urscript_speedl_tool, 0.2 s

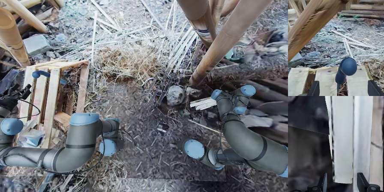R 675 1090 234, 4 100 0, -25 1 97, 49. L -768 680 252, 5 39 92, 100 0 -5, 74. Camera 1141, -4 97 25, 100 4 0

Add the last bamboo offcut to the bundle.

speedl(in_tool([-0.002, 0.000, -0.122, 0.00, 0.00, 0.00]), a=5) # right
rq_move(110) # right
speedl(in_tool([0.000, 0.000, 0.000, 0.00, 0.00, 0.00]), a=5) # left
rq_move(37) # left
